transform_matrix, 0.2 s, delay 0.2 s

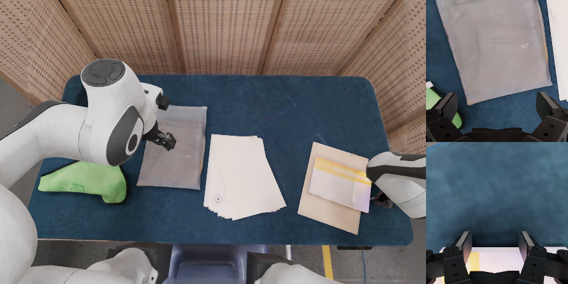R 333 -583 22, 0 -1 -100, -97 25 0, 52. L 377 183 229, 0 0 -100, -23 -97 0, 85. Camera 154 -17 858, 36 4 -93, 9 -100 -1
right matrix: -0.247 -0.969 -0.002 0.333 -0.969 0.247 -0.012 -0.583 0.013 -0.001 -1.000 0.022; gripper: 0.052
left matrix: 0.973 -0.233 0.000 0.377 -0.233 -0.973 -0.003 0.183 0.001 0.003 -1.000 0.229; gripper: 0.085

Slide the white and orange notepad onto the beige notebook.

right matrix: -0.254 -0.967 -0.001 0.338 -0.967 0.254 -0.005 -0.566 0.005 0.000 -1.000 0.021
left matrix: 0.972 -0.234 -0.001 0.377 -0.234 -0.972 -0.003 0.183 0.000 0.003 -1.000 0.229
